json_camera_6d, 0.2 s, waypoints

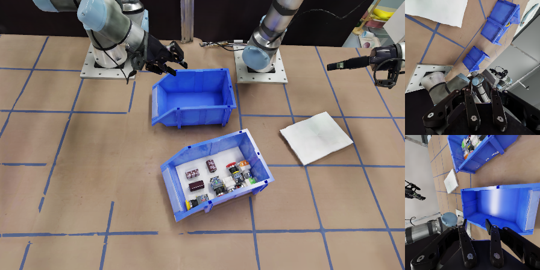R -79 -226 762, 63 27 73, -77 32 55, 51. L 433 -228 744, -92 8 40, -37 25 -90, 40. Camera 807, 6 -49 -87
{"right": {"position": [-0.079, -0.226, 0.762], "rotation": [0.089, 0.908, -0.410, -0.771, 0.324, 0.549], "gripper": 0.051}, "left": {"position": [0.433, -0.228, 0.744], "rotation": [0.170, 0.965, 0.201, -0.366, 0.251, -0.896], "gripper": 0.040}}

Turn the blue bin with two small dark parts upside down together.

{"right": {"position": [-0.159, -0.237, 0.791], "rotation": [-0.072, 0.994, -0.077, -0.682, 0.008, 0.731], "gripper": 0.050}, "left": {"position": [0.341, -0.178, 0.783], "rotation": [0.125, 0.789, 0.601, -0.158, 0.614, -0.773], "gripper": 0.040}}
